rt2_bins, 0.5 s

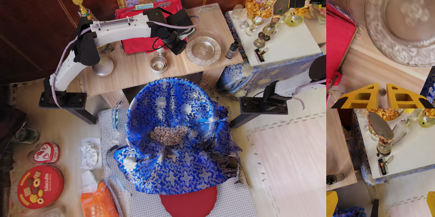R 278 -510 305, 46 0 -89, 0 -100 0, 94. L 235 -70 102, 31 -36 -88, -76 -65 0, 7. Camera -298 -14 816, 32 1 -95, 3 -100 0

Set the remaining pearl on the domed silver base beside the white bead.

0 128 128 128 128 128 128 0 138 192 173 118 124 133 248
